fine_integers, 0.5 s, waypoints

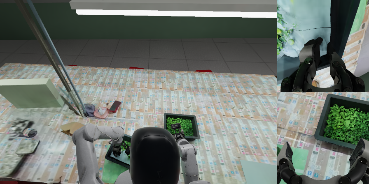R 459 -236 234, 82 14 -56, 16 -99 0, 121. L 320 234 98, -33 12 -94, -88 32 35, 8. Camera -62 32 1298, 67 1 -74, 1 -100 -1
45884,-23621,23413,-26994,-2183,-14286,12060,31982,23360,9793,16704,-23740,-4261,774

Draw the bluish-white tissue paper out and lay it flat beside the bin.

45884,-23621,23412,-26994,-2183,-14286,12060,34021,22375,17916,17555,-24867,-2506,0
